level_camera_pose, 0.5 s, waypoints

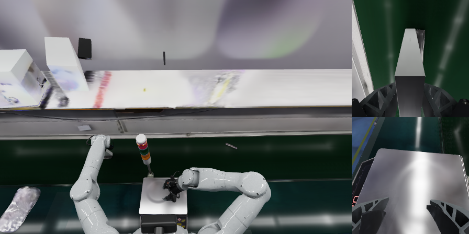R -62 1077 341, -64 76 -6, -9 0 100, 58. L -555 1103 650, -37 89 25, 10 31 -95, 22. Camera 1235, 0 74 67, 100 -1 0
R485769335436576494491500600058 L361776413463589525510531405022

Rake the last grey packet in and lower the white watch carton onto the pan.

R484769335436577494490500600057 L363775406462591516514523404000
